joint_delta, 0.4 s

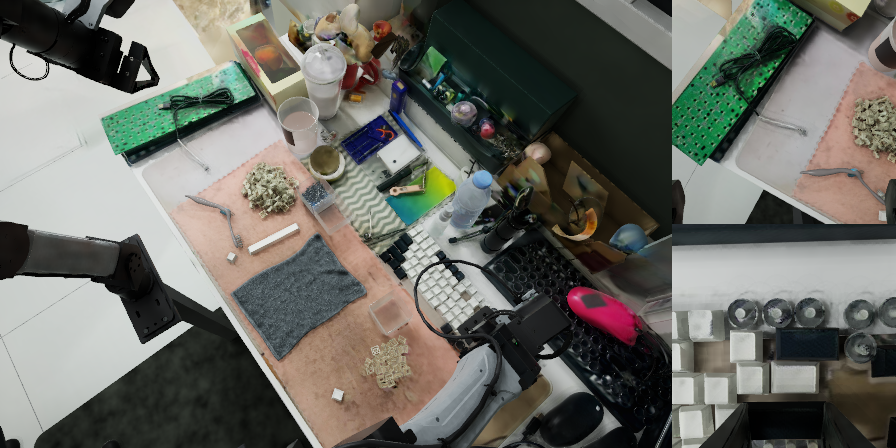R joints 1 127 95 -37 -1 -2, 502 -218 28, 35 2 -94, 5 -100 0, 36. L joints 46 76 98 -85 5 12, 200 417 308, 38 26 -89, 55 -84 -1, 98. Camera 225 -132 785, 20 31 -93, 84 -55 0

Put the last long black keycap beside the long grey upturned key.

R500504494507496501497
